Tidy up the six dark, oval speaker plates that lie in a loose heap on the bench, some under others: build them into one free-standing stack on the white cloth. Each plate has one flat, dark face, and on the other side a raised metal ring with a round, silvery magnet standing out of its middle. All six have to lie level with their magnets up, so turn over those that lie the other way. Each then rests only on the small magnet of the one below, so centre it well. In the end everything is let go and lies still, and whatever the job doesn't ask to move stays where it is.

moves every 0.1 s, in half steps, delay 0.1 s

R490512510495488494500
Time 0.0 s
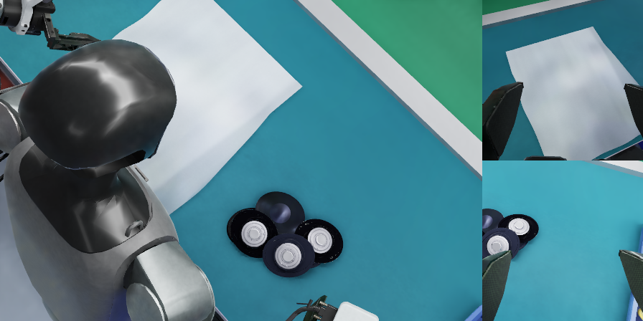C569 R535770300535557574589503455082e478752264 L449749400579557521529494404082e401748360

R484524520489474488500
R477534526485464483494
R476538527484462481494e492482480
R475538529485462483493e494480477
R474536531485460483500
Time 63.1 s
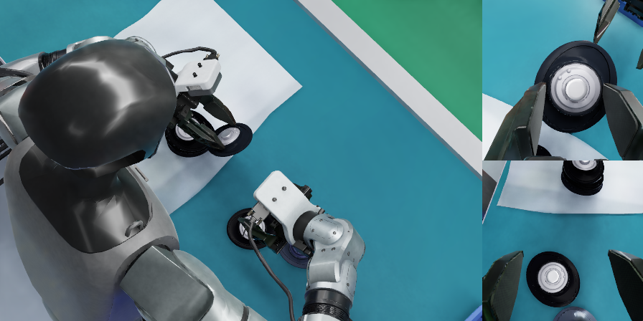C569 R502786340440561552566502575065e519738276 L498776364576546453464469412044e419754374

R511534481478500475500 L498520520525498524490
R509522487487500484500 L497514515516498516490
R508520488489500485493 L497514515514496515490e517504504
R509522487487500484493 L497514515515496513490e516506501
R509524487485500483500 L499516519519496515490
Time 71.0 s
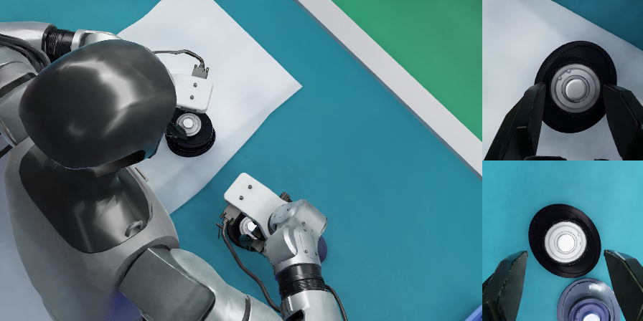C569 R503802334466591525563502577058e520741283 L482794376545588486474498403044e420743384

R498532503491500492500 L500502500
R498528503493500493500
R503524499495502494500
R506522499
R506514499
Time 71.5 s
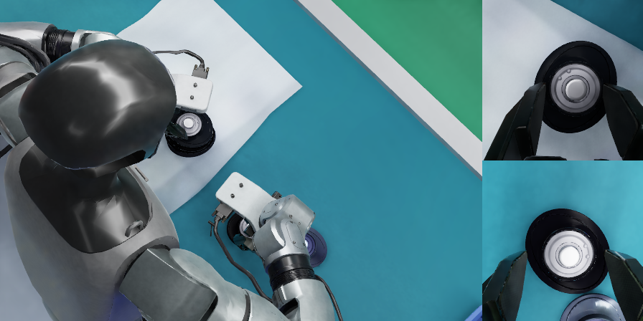C569 R502808335469593521564503577058e519744286 L482794376545588487474499403044e419743384

R504508498 L500504500
R501504498
R501504498
R501504498499498497490
R500502500501498498490 L500502500
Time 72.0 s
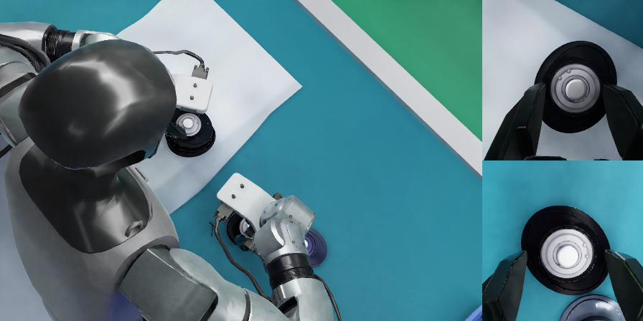C569 R502809335470593521564503577056e519744287 L482795376545588487474499403044e419744384

R500504500500498500492
R499504502
R501504498500500500481 L500500500500500500514
R500502500500500500482
R498502499500500500485
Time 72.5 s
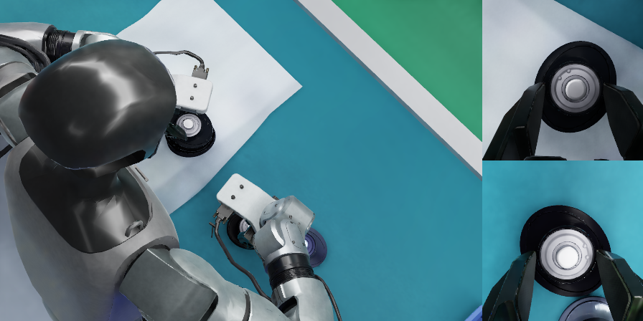C569 R502809335470593521563503577044e519744287 L482795376545588486474498403050e419744384

R499502497500500500485 L500500500500500500492
R499502497500500500485 L500500500500500500491
R498502499 L500500500500500500494
R500502500
hold
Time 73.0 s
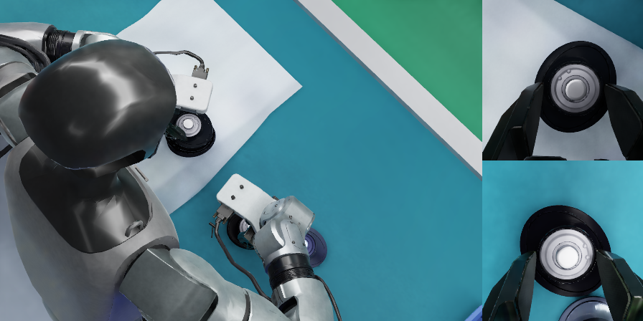C569 R502809335470593521563502578044e519744287 L482795376545588486474498403048e419743384

hold
R500490500 L497476505501498498507
R500478500 L494454508501498496507
R493458507 L480438532497494483505
R483444517502496504490 L469436556495490472500
R479436524504494505490 L469430573496486461500
R478438521503492507490 L486416583498486450500
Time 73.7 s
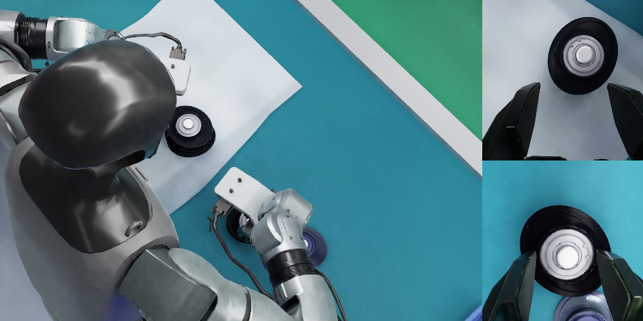C569 R502804337471593521562501578044e520743288 L474788381550585486480496402054e410735382

R478436521504492508490 L488412594502486451500
R478438521504492508490 L484410601507486451500
R479442520504492508490 L477422589504488459500e473514462
R483448517504494505490 L471436577504488466500
R485464511504496505490 L479462548503492482500
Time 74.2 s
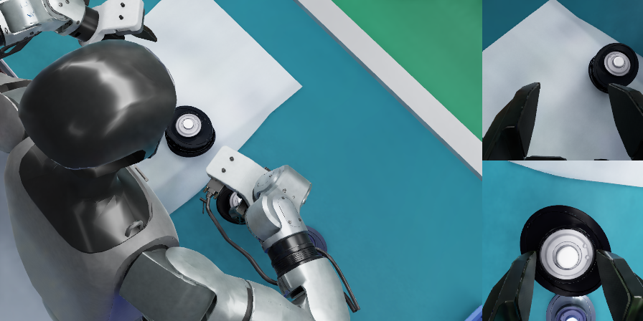C569 R498792341467592522558502581044e523740291 L468773398575565490490497401054e399730373

R490480508 L489480526504496491500
R495490504 L496492509
R495492504 L498496506
R496492502 L497496505
R496492502 L497496505
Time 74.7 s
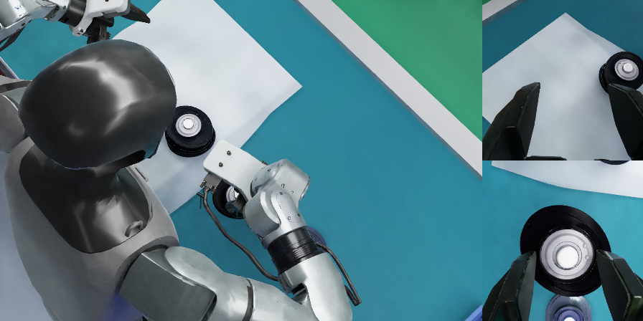C569 R497790342465591522557502582044e523739292 L467770402580560493492499400054e398731372

R496494502 L498498503
R499496502
hold
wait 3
R485498526498498499490
R469498552498496496490
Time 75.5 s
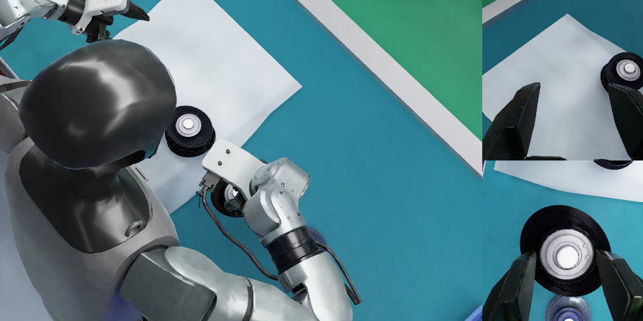C569 R497788343465591523557501582044e523739294 L467769403580560493492499400054e398731372

R472502544495496497490
R480512540492502494490
R476512549493502495490
R463510567496500495490
R488512543495502494490
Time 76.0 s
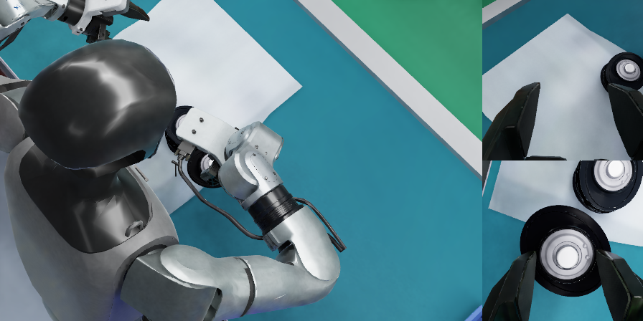C569 R487787355463591520552503585044e520740308 L467769403580560493492499400054e398731371

R486516544496502492490
R483516549497502493490
R473514557
R484514547499502494490
R496512531
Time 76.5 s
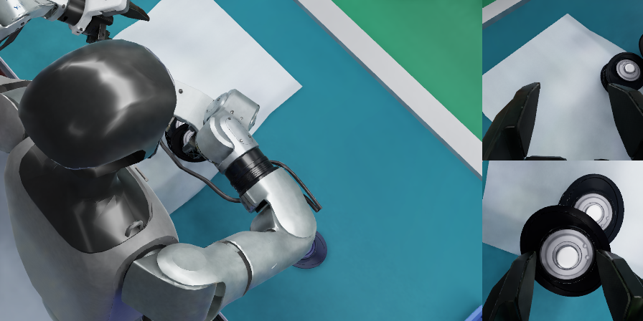C569 R481789365464592517552504585044e513740320 L467769403580560493492499400054e398731371

R497514525
R496514524
R495516525
R497514522
R500512517
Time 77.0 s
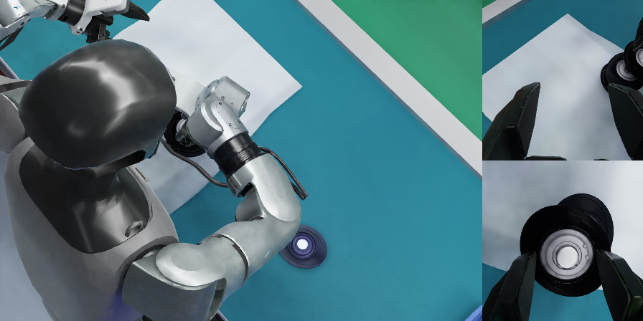C569 R478791370465592517552504585044e509740325 L467769403580560493492499400054e398731371

R501510516
R500508514
R500508514
R500508514
R501508513
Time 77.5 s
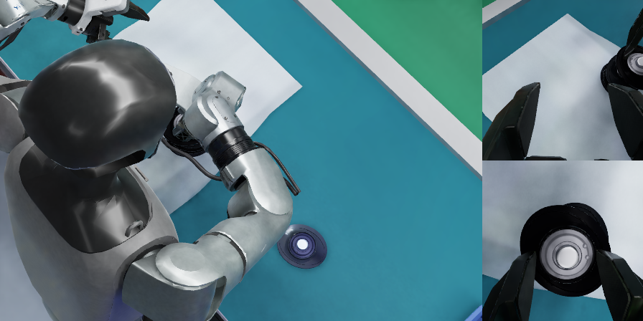C569 R477792372465592517553504585044e506740327 L467769403580560493492499400054e398731371

R502506508
R504504505
R505504503
R505504503
R505504503
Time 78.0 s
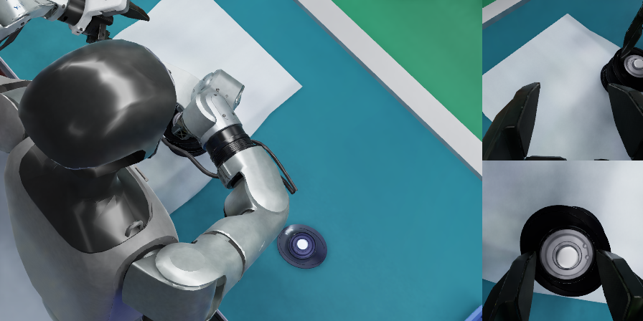C569 R476793373465592517553504585044e505740327 L467769403580560493492499400054e398731371

R503502502
hold
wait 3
R500504500
R500506500
R500506500
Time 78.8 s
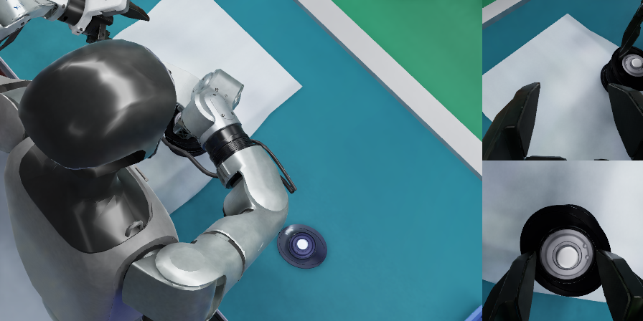C569 R477793374467593518553502585044e505740328 L467769403580560493492499400054e398731371

R498504499
R499504497497500501514
hold
hold
R498500499500500500492
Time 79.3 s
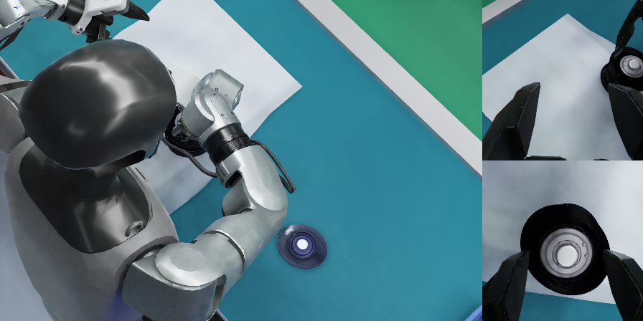C569 R477794374467593518553502585056e505740328 L467769403580560493492499400054e398731371

R498500499500500500491
R498500499500500500494
hold
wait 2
R497486501500498500507
R500472500500498500507
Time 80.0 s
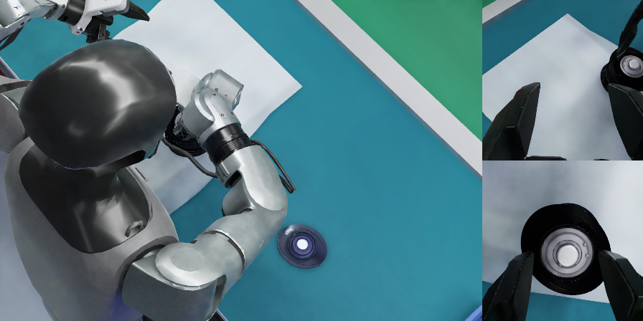C569 R477794374467593518553502585049e505740328 L467769403580560493492499400054e398731371

R500462500500500500505
R499458502
R502472501
R502484501
R502494501
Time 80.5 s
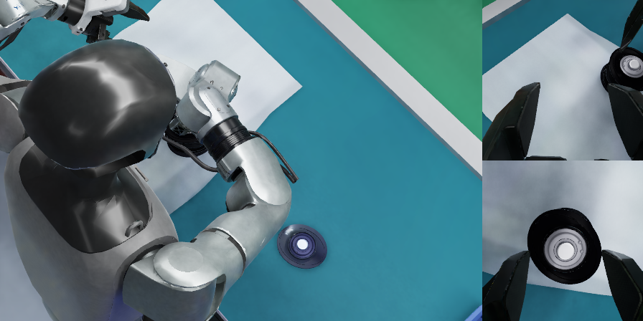C569 R477788374468593518552501585054e506737329 L467769403580560493492499400054e398731371

R502496501
R502496501
R502496501
R502496501
hold
hold
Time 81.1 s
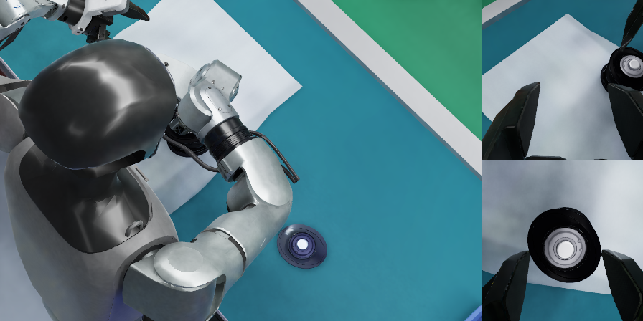C569 R477788374468593518553502585054e507737328 L467769403580560493492499400054e398731371

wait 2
R521500480
R541500458500502500500
R535500461
R528500459500500500500
R535502453500502500500
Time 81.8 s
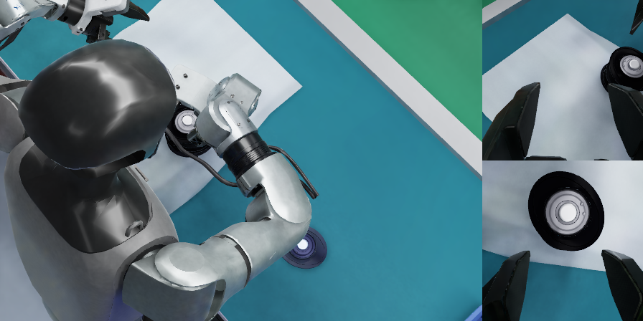C569 R484787369469593519554501584054e513738322 L467769403580560493492499400054e398731371

R551504440
R548502441501504503500
R549500444
R548502445502502501500
R548504445
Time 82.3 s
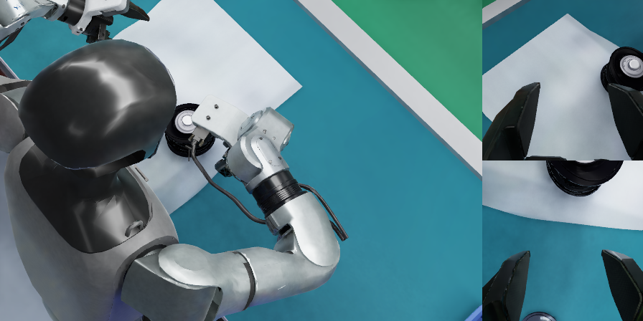C569 R495788357470593519558502582054e520738311 L467769403580560493492499400054e398731371

R548506445502502501500
R550506445
R549510446503502502500
R549514446503502502500
R550516449502502501500
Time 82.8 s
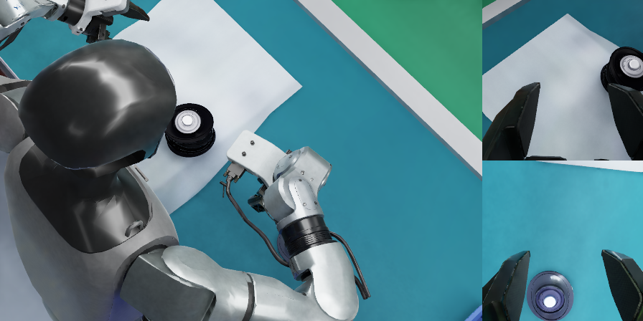C569 R508790343470594519560502580054e525736294 L467769403580560493492499400054e398731371

R554522450503504499500
R555528453503506499500e490500452
R547528457e488504458
R542522468
R540518470501504496500
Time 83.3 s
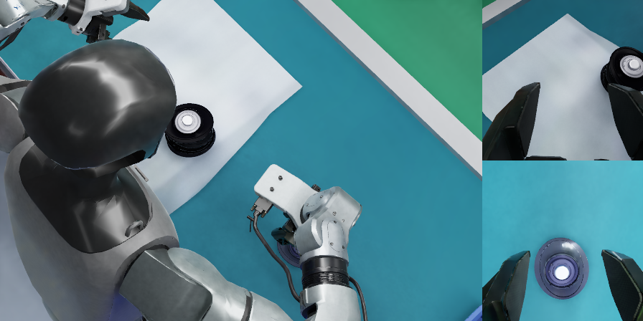C569 R516795333469592522561502579054e523735283 L467769403580560493492499400054e398731371

R534518472
R527516475
R525514478
R521512480
R520512482
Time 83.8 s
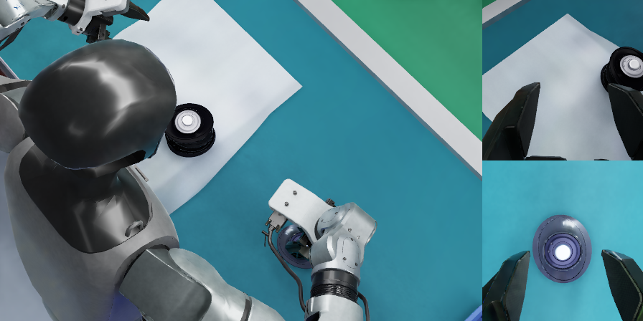C569 R521797329469592522562502579054e523735280 L467769403580560493492499400054e398731371

R517512483497504498500
R518512481497506498500
R518510481497506498500
R517510483
R513508485
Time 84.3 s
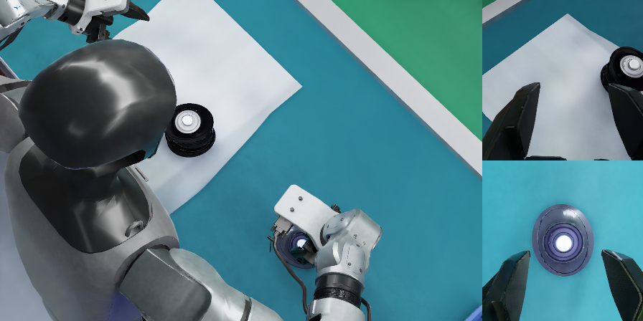C569 R523799328470593522562502578054e523734279 L467769403580560493492499400054e398731371

R511508488
R508506488
R510506490
R507506490
R507506490
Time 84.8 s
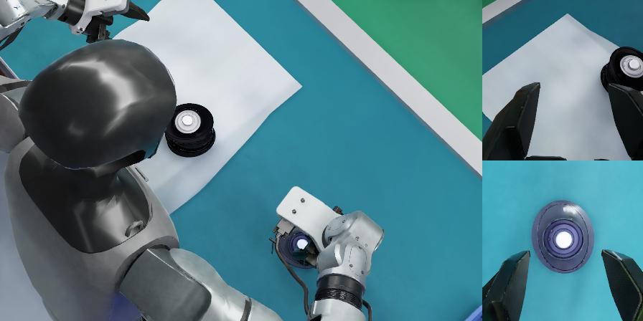C569 R523799327470593522563502578054e523734279 L467769403580560493492499400054e398731371

R506504492
R505502496
R504502498
hold
hold
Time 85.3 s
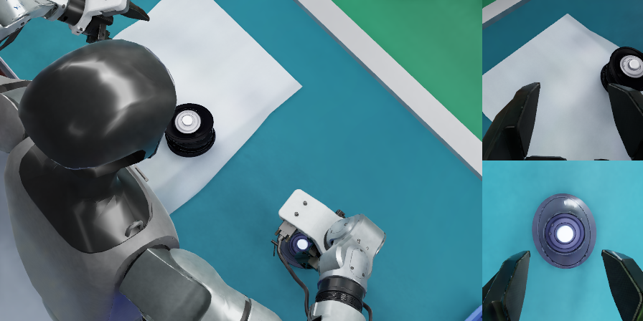C569 R524800326471593522564502577054e522735279 L467769403580560493492499400054e398731371

hold
hold
R493518507
R486536513503500499500
R485546511
R488544504
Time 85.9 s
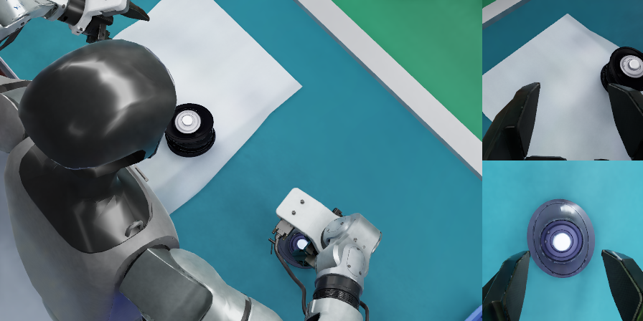C569 R523803328471593523564501577054e522736280 L467769403580560493492499400054e398731371

R494534501
R495526497
R498516496
R497508498
R494504498
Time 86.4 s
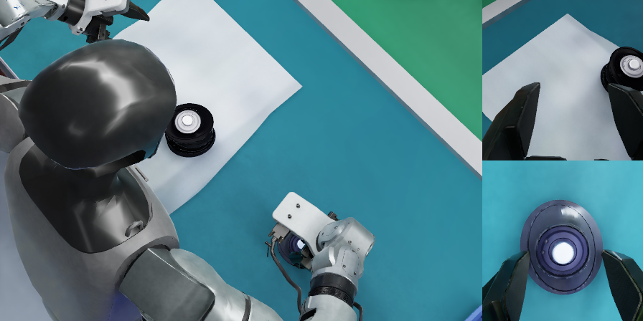C569 R523809328472593524564500577054e521739282 L467769403580560493492499400054e398731371

R493502500
R493502500500498500493
R493502500500498500493
R494502501500498500495
R496500502
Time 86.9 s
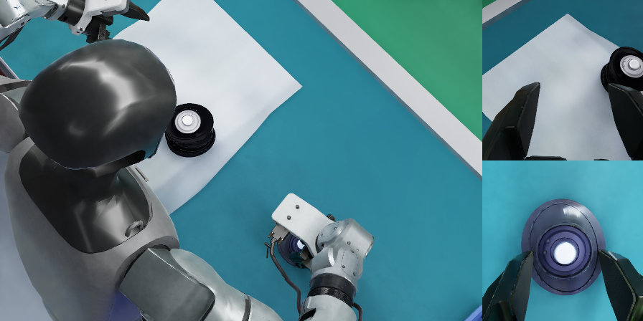C569 R522809328472593523564500577048e521740282 L467769403580560493492499400054e398731371

R497500501
hold
R499502502
R500504500
R501504498500500500481
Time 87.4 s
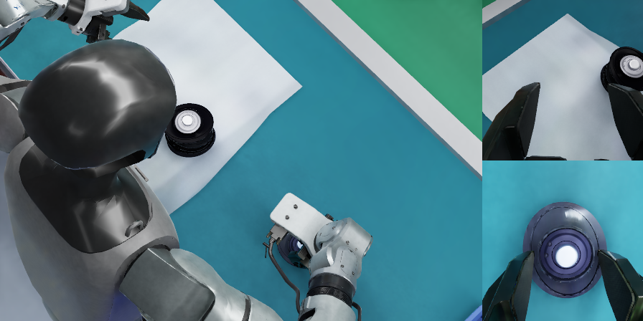C569 R522809328472593523564500577048e521740282 L467769403580560493492499400054e398731371

R504504498500500500481
R504504498498500499486
R504504498498502499486
R504504498498502499486
R502480501499500502490
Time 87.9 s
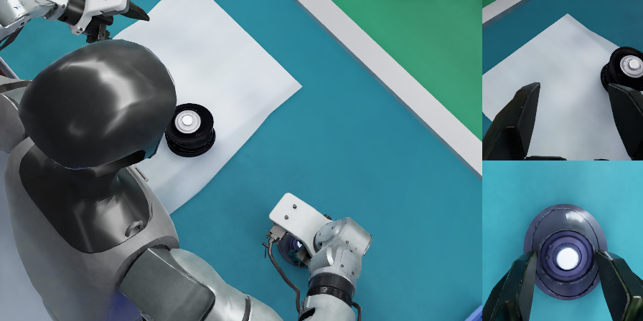C569 R522809328471593523563500578044e521740282 L467769403580560493492499400054e398731371

R498456503501498503490
R484434516503490509490
R476424532507482515490
R480448525505486513490
R489472512504494508490
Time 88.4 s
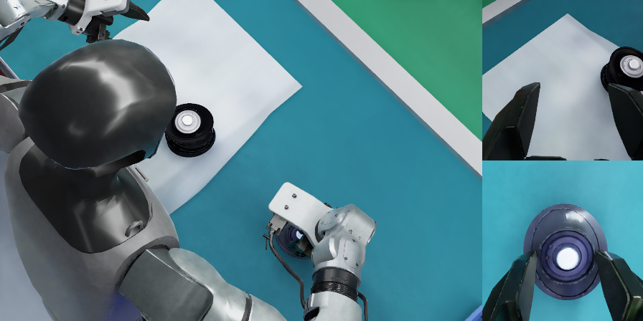C569 R520800330467592522558502581044e522737282 L467769403580560493492499400054e398731371

R497488505
R499490504
R501494503
R501494503
R499496502
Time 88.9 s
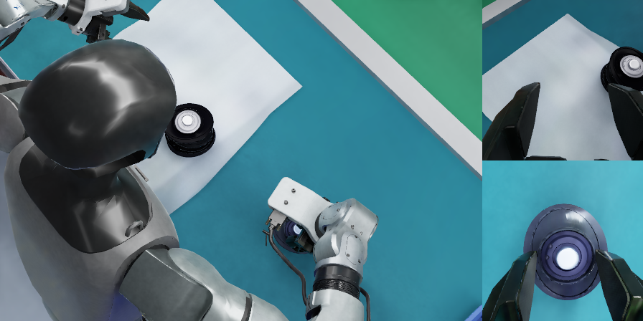C569 R519798331465591522557502582044e523736282 L467769403580560493492499400054e398731371

R500496500
hold
hold
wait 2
R479492520498498499490
R460482540
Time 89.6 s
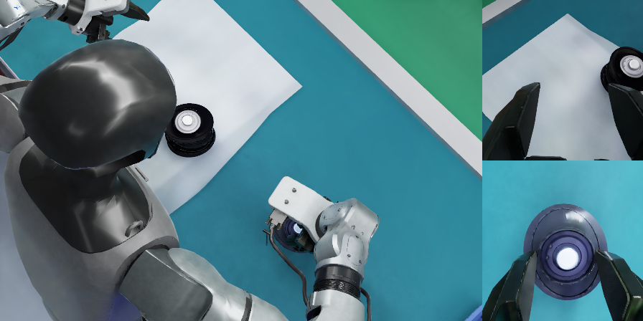C569 R519798332464591523557502582043e523736283 L467769403580560493492499400054e398731371

R461482539
R458482539498498496490
R455480544497498493490
R444476556497496493490
R463484535497498493490
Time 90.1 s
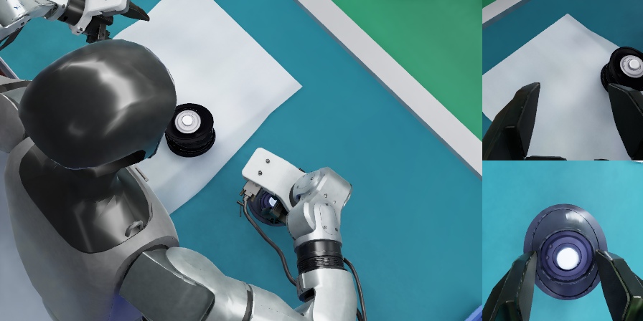C569 R509792342464591522555502583043e524737289 L467769403580560493492499400054e398731371

R464486534496498495490
R462482542497498493490
R447476556499498494490
R465484537499500494490
R465488537499500494490
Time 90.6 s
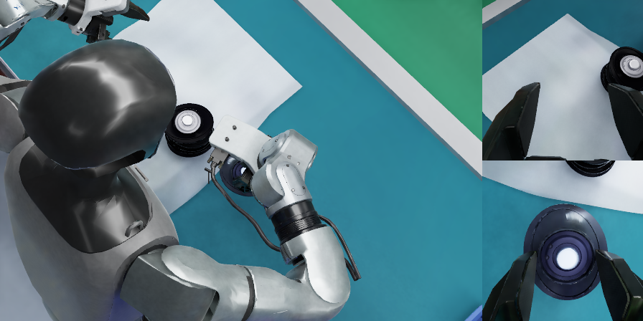C569 R499788351465591520553502585043e522739302 L467769403580560493492499400054e398731371

R461488546500500493490
R446486560500498493490
R473494539497502493490
R473504539497502493490
R468508546497502493490
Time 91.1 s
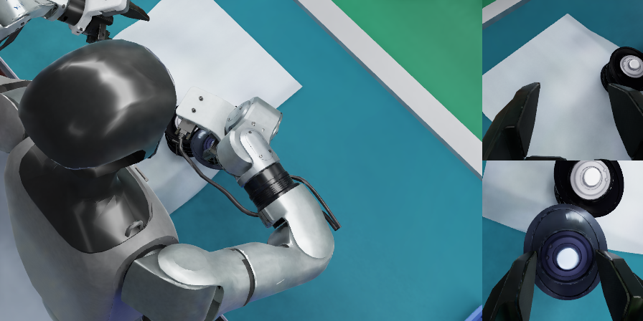C569 R489785360466592519552502585043e518739315 L467769403580560493492499400054e398731371

R458510554500500493490
R473510547500504493490
R490508529500504493490
R493510524500502493490
R490512522502500494490
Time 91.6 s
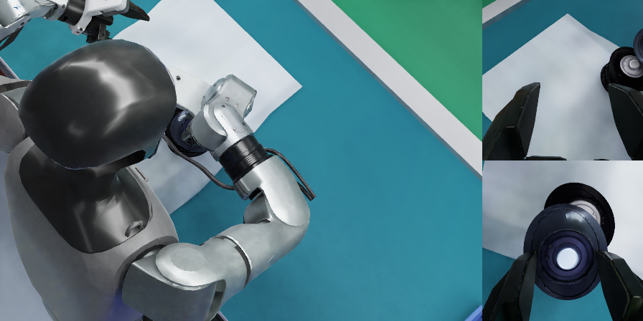C569 R481786368466592517552503585043e512739323 L467769403580560493492499400054e398731371

R487512525502500494490
R491510523503500495490
R494508520503500492490
R496508517503500492490
R494506515502498494490
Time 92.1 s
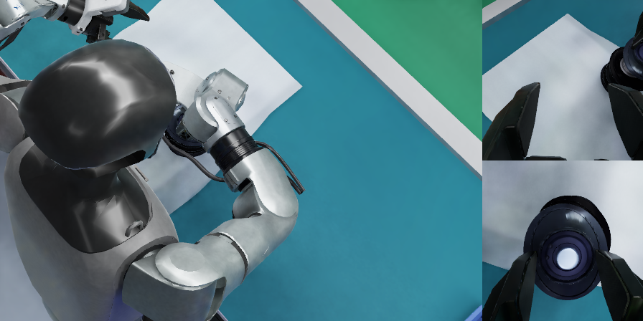C569 R479788371467593517553503585043e508739326 L467769403580560493492499400054e398731371

R497506515503500495490
R497504515503498495490
R495504514503498495490
R496504512
R500502510503498495490
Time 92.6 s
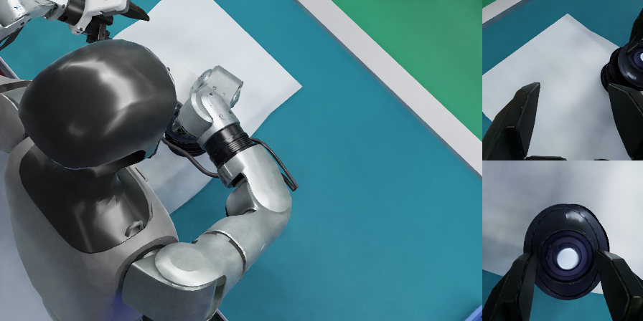C569 R477789373467593517553503585043e506739327 L467769403580560493492499400054e398731371

R502500508502500494490
R503498507502498494490
R504500505502500494490
R504500505
R502500504
